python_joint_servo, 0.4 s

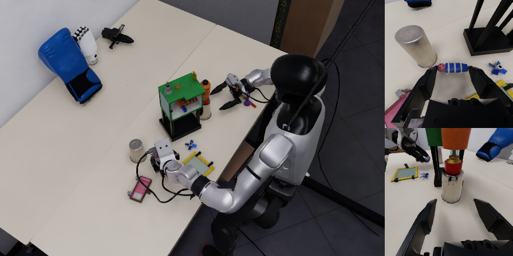R joints -30 -63 56 11 56 -22 29, 307 -113 48, 54 79 -30, 83 -56 0, 75. L joints -26 54 -16 8 -39 29 -30, 356 198 47, 67 -48 -57, -58 -81 0, 60. Camera -96 729 1237, 29 -48 -83, -85 -52 0
right.servo_j([-0.530, -1.092, 0.983, 0.193, 0.984, -0.381, 0.499])
right.gripper.move(0.075)
left.servo_j([-0.449, 0.944, -0.287, 0.142, -0.687, 0.500, -0.519])
left.gripper.move(0.060)

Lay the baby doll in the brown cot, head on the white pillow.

right.gripper.move(0.076)
left.servo_j([-0.295, 1.005, -0.075, 0.083, -0.859, 0.638, -0.325])
left.gripper.move(0.019)
